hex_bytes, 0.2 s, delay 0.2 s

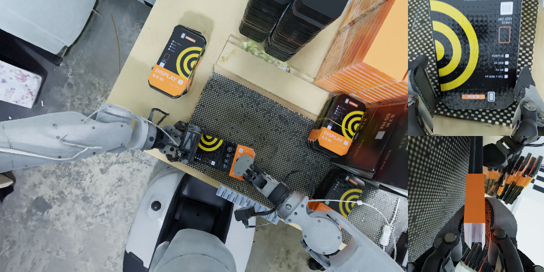R 96 620 -85, -69 45 57, -46 -88 13, 14. L -21 676 -48, 79 58 -21, -28 5 -96, 88. Camera 708, 0 100 -3, 100 0 0

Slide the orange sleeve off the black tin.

7AC7FE711800800800EA77F77FB8097EB73381961E
